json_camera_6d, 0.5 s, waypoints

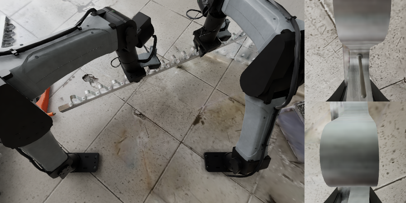R 218 -222 560, 9 28 96, 43 86 -29, 23. L -65 -97 511, 6 30 95, 43 85 -29, 19. Camera 547, -1 -30 -95
{"right": {"position": [0.218, -0.222, 0.560], "rotation": [0.900, -0.433, 0.044, 0.427, 0.858, -0.285], "gripper": 0.023}, "left": {"position": [-0.065, -0.097, 0.511], "rotation": [0.899, -0.432, 0.076, 0.434, 0.852, -0.293], "gripper": 0.019}}

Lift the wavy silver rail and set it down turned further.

{"right": {"position": [0.153, -0.184, 0.544], "rotation": [0.990, -0.061, -0.124, 0.020, 0.951, -0.309], "gripper": 0.013}, "left": {"position": [-0.158, -0.178, 0.547], "rotation": [0.995, -0.035, -0.090, 0.007, 0.955, -0.297], "gripper": 0.007}}
